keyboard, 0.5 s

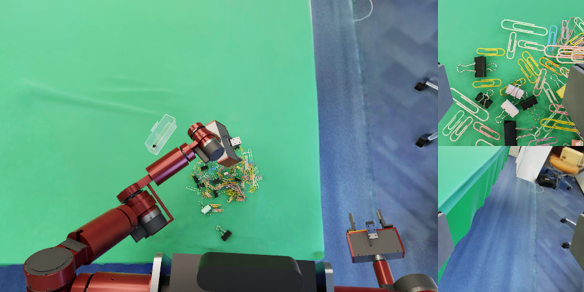R 487 1162 256, 3 37 93, 96 -27 8, 78. L 60 1211 515, 46 88 14, 31 -1 -95, 70. Camera 1262, 0 92 40, 100 0 0

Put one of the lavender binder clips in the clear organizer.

L> d9 f10 s5 i1 e6 l2
